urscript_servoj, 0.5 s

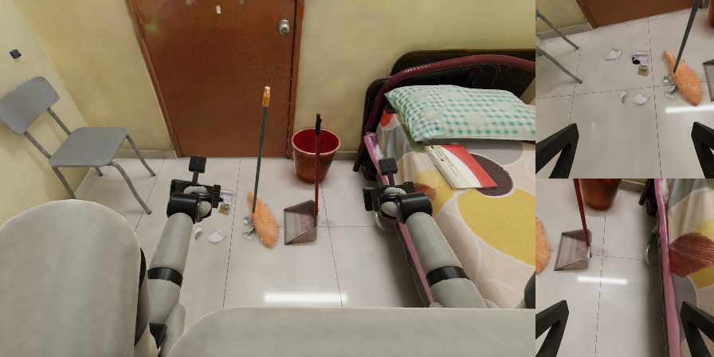R joints 5 15 0 -97 0 41 0, 591 -289 789, 73 -14 -67, 1 -98 22, 89. L joints 6 13 1 -99 0 39 1, 593 278 796, 76 14 -64, 1 -98 -20, 89. Torso joints 680. Base. Camera 64 56 1411, 69 1 -73, 1 -100 0
servoj([0.0851, 0.2583, 0.0086, -1.6858, -0.0029, 0.7147, -0.0042]) # right
rq_move(2) # right
servoj([0.1119, 0.2335, 0.0101, -1.7193, 0.0017, 0.6825, 0.0161]) # left
rq_move(2) # left
set_torso([0.680])
set_base([0.000, 0.000, 0.0000])

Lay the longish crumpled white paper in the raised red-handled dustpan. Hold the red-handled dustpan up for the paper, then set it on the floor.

set_base([0.022, 0.009, -0.0170])
